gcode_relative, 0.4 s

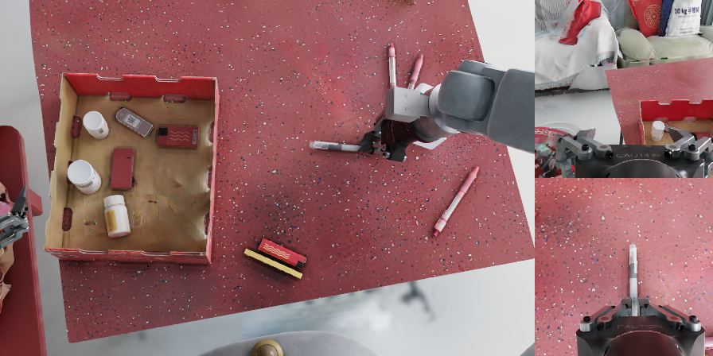R 446 -225 13, 11 40 -91, 97 -25 0, 9. L 425 334 242, 80 -20 -56, -24 -97 0, 101. Camera 110 0 1279, 24 -4 -97, -18 -98 0

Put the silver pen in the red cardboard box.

T1 G91 G1 X1.3 Y2.4 Z18.3 A0.0 B0.0 C0.2 S0.0
